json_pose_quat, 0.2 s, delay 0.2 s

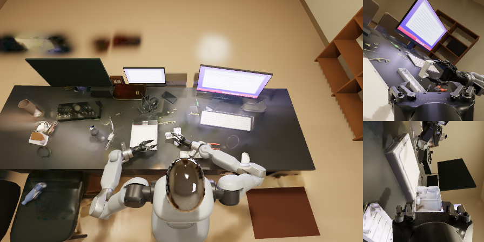R 450 67 116, 52 83 -18, 22 8 97, 60. L 394 193 121, 42 -90 -9, -67 -37 65, 87. Camera -92 27 1413, 46 -3 -89, -2 -100 2
{"right": {"position": [0.450, 0.067, 0.116], "rotation": [0.132, 0.265, 0.723, 0.625], "gripper": 0.060}, "left": {"position": [0.394, 0.193, 0.121], "rotation": [0.537, 0.722, -0.159, 0.406], "gripper": 0.087}}

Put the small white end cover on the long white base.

{"right": {"position": [0.445, 0.079, 0.119], "rotation": [0.147, 0.158, 0.741, 0.636], "gripper": 0.046}, "left": {"position": [0.402, 0.181, 0.119], "rotation": [0.568, 0.710, -0.158, 0.384], "gripper": 0.086}}
